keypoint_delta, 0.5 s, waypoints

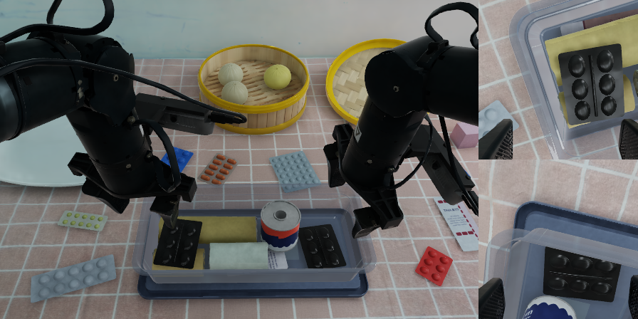R 150 430 326, -3 100 8, 24 9 -97, 73. L -113 403 298, 5 99 11, 95 -2 -30, 61. Camera 526, 0 73 69, 100 0 0

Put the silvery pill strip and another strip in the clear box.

R607504563471501478587486585 L424532484472504442527498533
